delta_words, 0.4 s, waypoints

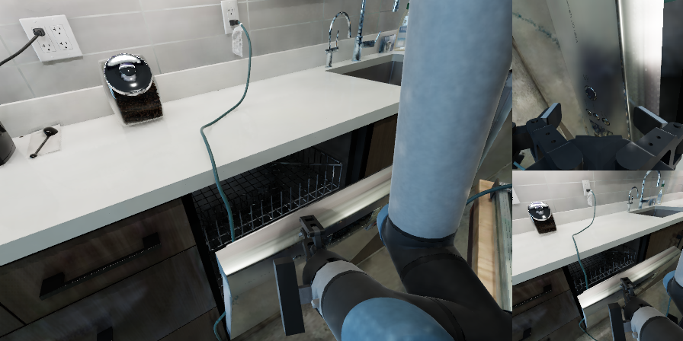R 62 406 308, -12 59 80, -8 -81 58, 85. Camera 285, -5 55 83, 100 9 0

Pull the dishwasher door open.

R right 4 down 3 near 5 cw 1 tipright 1 close 1
